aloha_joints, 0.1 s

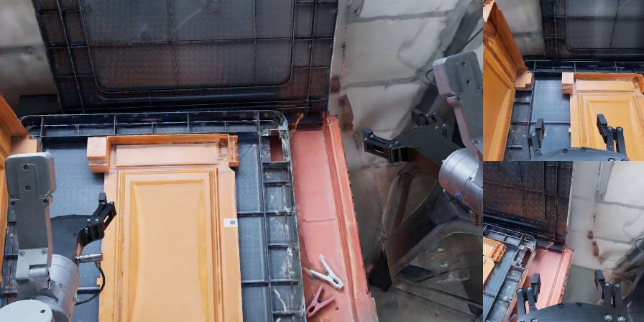R joints -8 17 1 -126 25 61 -7, 466 -224 216, 81 12 -57, 13 -99 -2, 70. L joints 6 20 3 -125 -29 61 11, 468 223 212, 81 -12 -57, -14 -99 0, 70. Camera 131 88 914, 44 -12 -89, -26 -96 0
[0.099, 0.352, 0.052, -2.186, -0.510, 1.066, 0.191, 1.00, -0.141, 0.290, 0.021, -2.202, 0.443, 1.072, -0.117, 1.00]

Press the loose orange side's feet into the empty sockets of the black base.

[0.064, 0.347, 0.068, -2.155, -0.509, 1.085, 0.196, 0.76, -0.199, 0.360, -0.009, -2.198, 0.408, 0.933, -0.063, 0.48]
